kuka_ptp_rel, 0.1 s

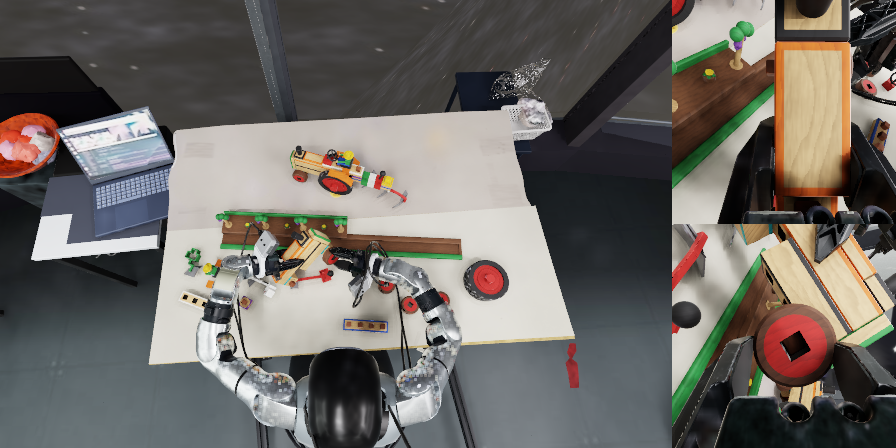R joints -49 -39 35 16 -20 -40 25, 335 18 141, 31 92 -23, 29 14 95, 51. L joints -51 64 -22 11 -58 49 -58, 337 116 153, 30 -84 -45, -80 -47 36, 31. Camera 77 4 1031, 37 1 -93, -3 -100 -2

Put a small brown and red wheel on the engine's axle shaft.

R: PTP_REL {A1 1.20, A2 -0.07, A3 -0.27, A4 -5.10, A5 -0.96, A6 6.43, A7 1.81}
R: GRIP(37.4)
L: PTP_REL {A1 -0.07, A2 0.00, A3 -0.06, A4 0.11, A5 0.08, A6 -0.04, A7 -0.14}
L: GRIP(17.6)
